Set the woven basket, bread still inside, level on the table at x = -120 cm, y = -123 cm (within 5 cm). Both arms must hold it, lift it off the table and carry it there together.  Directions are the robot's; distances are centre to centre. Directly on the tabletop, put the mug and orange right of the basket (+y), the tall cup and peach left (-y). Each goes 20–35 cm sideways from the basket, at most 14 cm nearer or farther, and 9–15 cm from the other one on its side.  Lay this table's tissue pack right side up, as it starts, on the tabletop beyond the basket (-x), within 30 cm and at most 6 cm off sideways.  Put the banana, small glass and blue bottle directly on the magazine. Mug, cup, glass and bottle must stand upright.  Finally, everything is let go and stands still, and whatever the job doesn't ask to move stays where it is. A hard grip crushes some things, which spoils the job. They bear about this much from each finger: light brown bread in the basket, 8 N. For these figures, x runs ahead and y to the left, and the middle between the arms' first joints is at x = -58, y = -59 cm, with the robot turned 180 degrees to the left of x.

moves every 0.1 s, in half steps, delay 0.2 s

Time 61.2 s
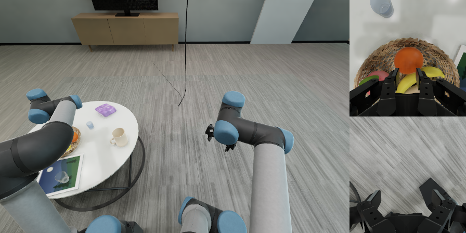C546 R553658355500600499576499435085 L322691404500600500553500415041

L506544501498500499540
L504546500498500499530
L504550500498500499516
L503552499498500499505
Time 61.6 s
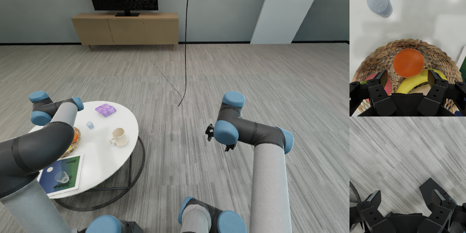C546 R553658355500600499576499435085 L323695404500600500553500415080

L501554498
L501554498
L501554498
L502554496
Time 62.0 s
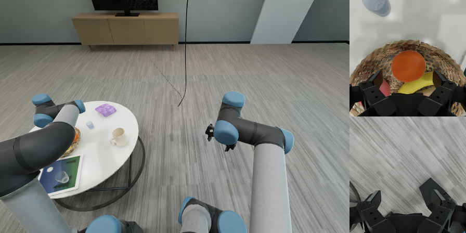C546 R553658355500600499576499435085 L323700404500600500553500415085

L502554496
L502554496
L501554498
L501546498
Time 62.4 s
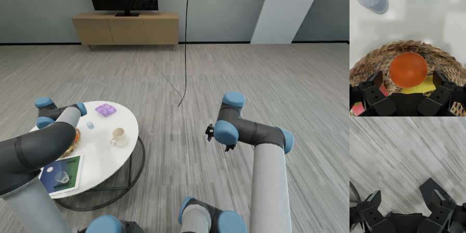C546 R553658355500600499576499435085 L323705404500600500553500415085

L501540498
L501530498
L501524498
L501518498498500499460
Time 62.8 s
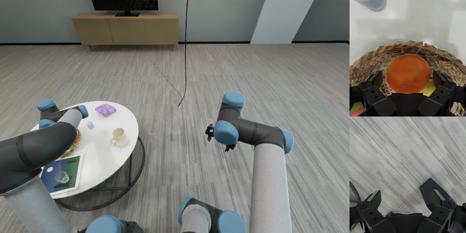C546 R553658355500600499576499435085 L323709404500600500553500415085

L502514496498500499460
L502512496498500499460
L501508498
L501504498500500500460
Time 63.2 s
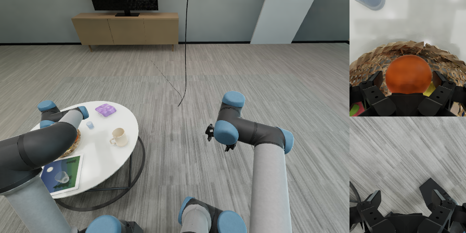C546 R553658355500600499576499435085 L323711404500600500553500415070

L501502498500500500460
L501502498500500500460
L501502498500500500460
hold
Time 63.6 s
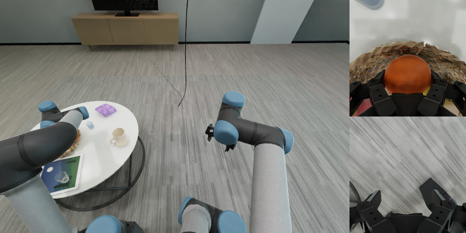C546 R553658355500600499576499435085 L323711404500600500553500415066

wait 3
L501482498
L501464498
L501430498
L501400498
L500374500
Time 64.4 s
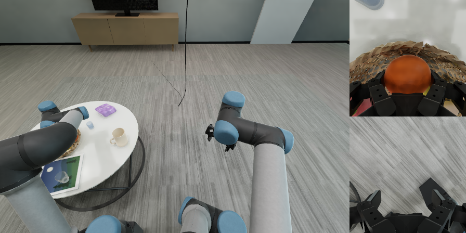C546 R553658355500600499576499435085 L323710404500600500553499415066

L500358500
L499380502
L499404502
L499434502
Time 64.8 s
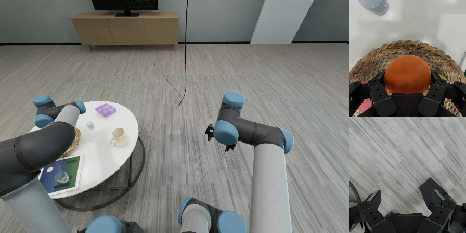C546 R553658355500600499576499435085 L323697403501600499553499415066

L499456502
L499470502
L499476502
L500482500
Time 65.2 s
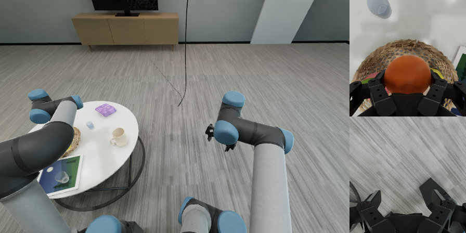C546 R553658355500600499576499435085 L323691404501600499553499415066

L500488500
L500494500
hold
hold
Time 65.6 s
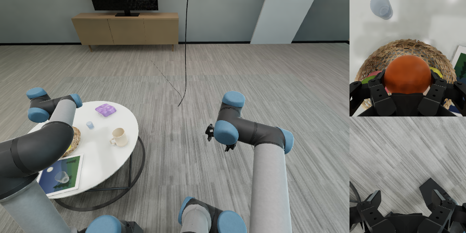C546 R553658355500600499576499435085 L323688404500600500553500415066

L500504500
L500504500
L500504500
L500504500
L500504500
L500504500
L500504500
L500504500
L500504500
L500504500
hold
L530510517500510500490
L606524557500536500490
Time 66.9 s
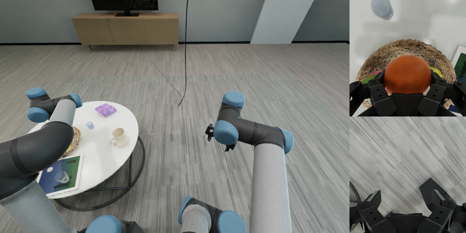C546 R553658355500600499576499435085 L323688404500600500553500415066

L710546603500570500490
L697540595500566500490
L777554610500590500490
L716538579500570500490
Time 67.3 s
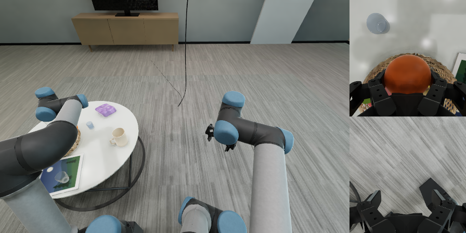C546 R553658355500600499576499435085 L337693411500600499538499407066

L771548579502588501490
L708534554502566501490
L733538545502574501490
L704530532502566501490
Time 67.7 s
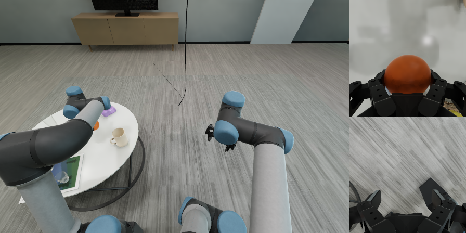C546 R553658355500600499576499435085 L367699422500600499506499400066

L654520522502550501490
L602510512502532501490
L555502504502518501490
L527496503502508501490
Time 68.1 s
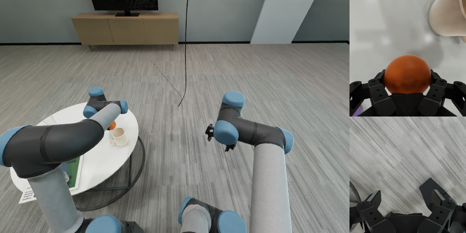C546 R553658355500600499576499435085 L389703426500600499481499402066

L511494500
L504492502
L502492501
L500492500
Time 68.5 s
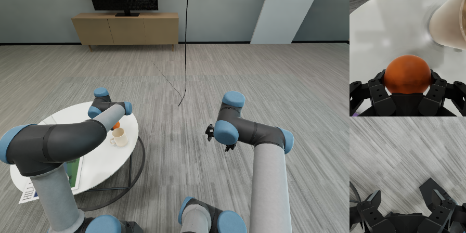C546 R553658355500600499576499435085 L392704426500600499478499402066

L498496499
hold
hold
hold
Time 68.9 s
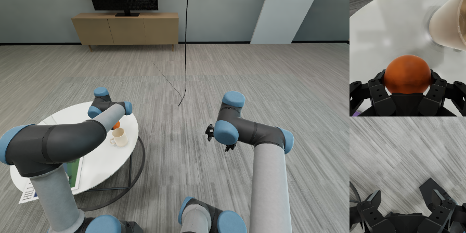C546 R553658355500600499576499435085 L393703426500600500478500402066

hold
L500512500
L500520500
L500530500
L500540500
L498544499
L498548499
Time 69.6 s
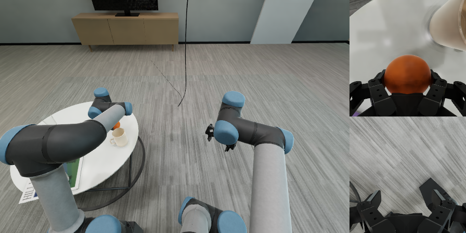C546 R553658355500600499576499435085 L393704426500600500478500402066

L498542499
L498534499
L498526499
L498520499
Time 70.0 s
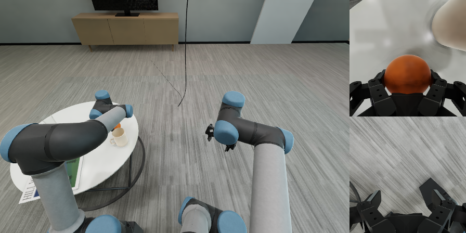C546 R553658355500600499576499435085 L392709426500600501478500402066

L498516499
L498512499
L498510499498500499519
L499510497498500499519
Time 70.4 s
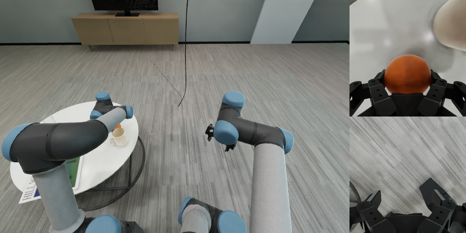C546 R553658355500600499576499435085 L392710426500600501478500402066

L499508497498500499519
L500506500498500499519
L500488500500500500513
L500470500
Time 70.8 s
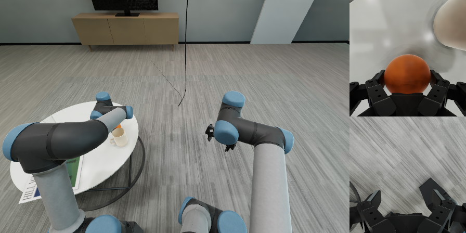C546 R553658355500600499576499435085 L392711426500600500478500402084

L500440500
L500414500
L494396515
L487388529
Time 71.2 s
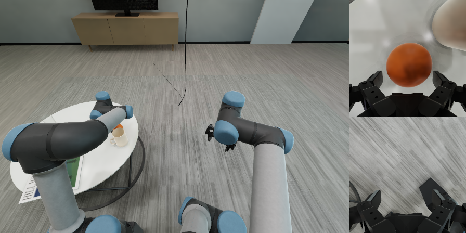C546 R553658355500600499576499435085 L392708426500600499478499402084

L488406527
L490426524
L494448515
L497466507
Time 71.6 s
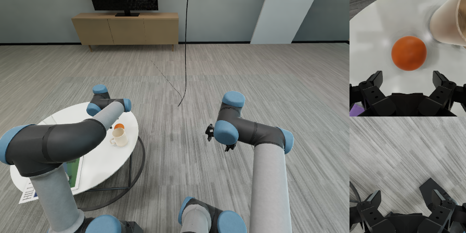C546 R553658355500600499576499435085 L391698428500600499478499402084

L500476504
L501480503
L501484503
L501484503
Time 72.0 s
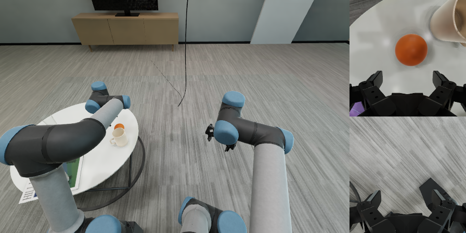C546 R553658355500600499576499435085 L391695429500600499478499402084

L501486503
L499490502
L499494502
hold
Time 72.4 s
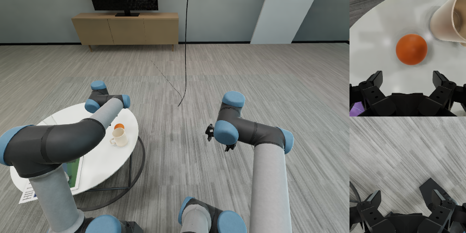C546 R553658355500600499576499435085 L391694429500600500478500402084

hold
hold
hold
hold
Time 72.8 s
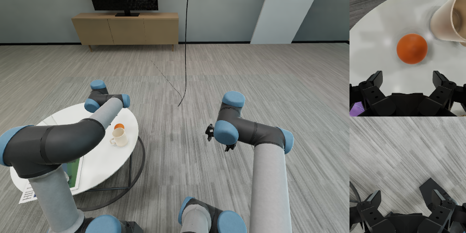C546 R553658355500600499576499435085 L391693429500600500478500402084

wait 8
L498502504500492500500
L497502507500482500500
L494502513502470501500
L491500520504458502500
L489500526503446503500
L486500533505436504500
L482500536505428504500
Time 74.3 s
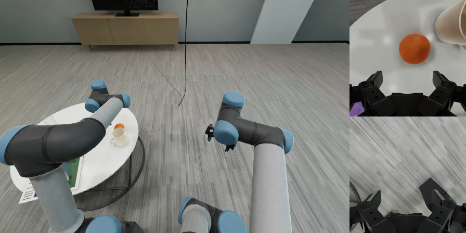C546 R553658355500600499576499435085 L390694431499600500491500400084

L481500540507420505500
L480500541509414504500
L479502543509410504500
L478502545509408504500
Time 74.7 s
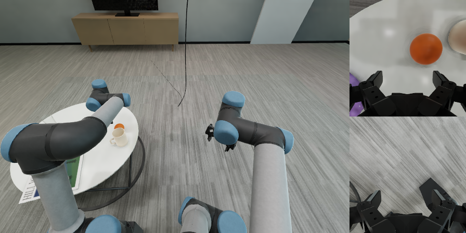C546 R553658355500600499576499435085 L388694435497600502521502402084

L478502545509406504500
L476502544512408503500
L477502542512410503500
L478502541512416503500
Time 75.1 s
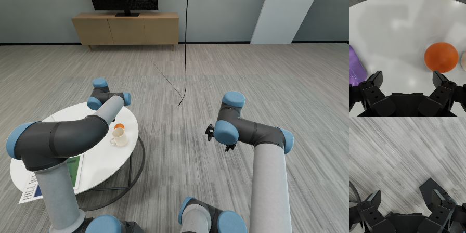C546 R553658355500600499576499435085 L386695440494600504556506417084

L480500537510422502500
L481500533511430500500
L485500529509440500500
L488500523508452501500
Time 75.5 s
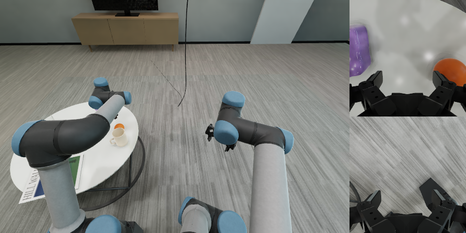C546 R553658355500600499576499435085 L384695445491599505580510441084

L490500518506464501500
L493498512504476500500
L494498508502486501500
L496498505502492501500
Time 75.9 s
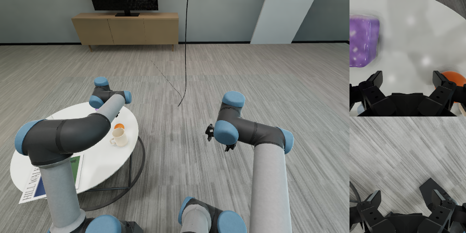C546 R553658355500600499576499435085 L382696447490599507590512458084

L497498503
L497498501
hold
hold
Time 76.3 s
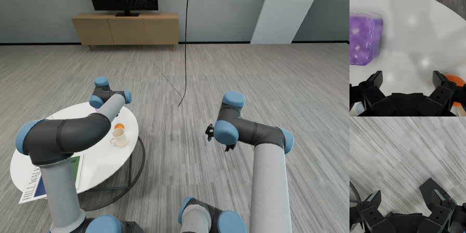C546 R553658355500600499576499435085 L382696448490599507591512461084

hold
L499498502
L498498504503494499500
L496500509503484499500
L494500513504472500500
L492502518507458499500
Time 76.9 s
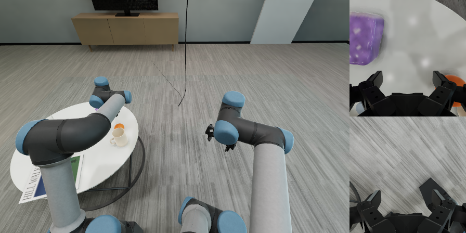C546 R553658355500600499576499435085 L382695448489599507592512463084

L488504523509448500500
L486506527511436500500
L485508530512428499500
L483508534513422499500
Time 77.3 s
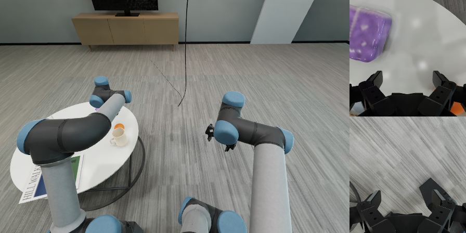C546 R553658355500600499576499435085 L381695450488599508597513480084

L482508536514416497500
L481510538517412496500
L481510538517410496500
L480510537519410497500
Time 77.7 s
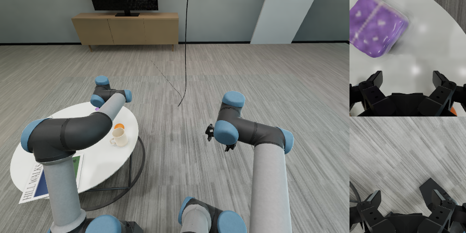C546 R553658355500600499576499435085 L379696454486599510598513513084

L480510537519410497500
L480510535519414497500
L481510533518418495500
L484508532517424496500
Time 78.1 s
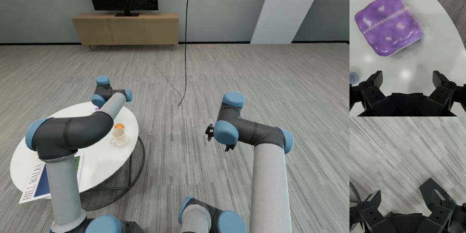C546 R553658355500600499576499435085 L376697459483598511586509549084

L485508529515432496500
L487508525514442497500
L489506519512452497500
L492506514508466497500
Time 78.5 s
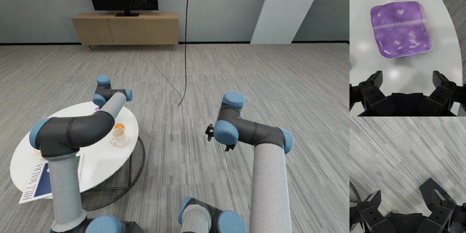C546 R553658355500600499576499435085 L374698462481597513567504574084

L494504508505478498500
L498504505503488499500
L499504502500494500500
hold
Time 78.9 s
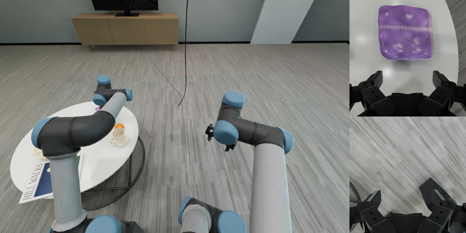C546 R553658355500600499576499435085 L373698464480597514556500583084

hold
hold
hold
hold
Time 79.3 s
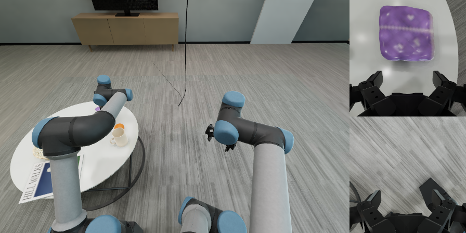C546 R553658355500600499576499435085 L373698464480597513555500583084

hold
L496510498500500500466
L491518496500500500466
L491530496500500500466
L493540497
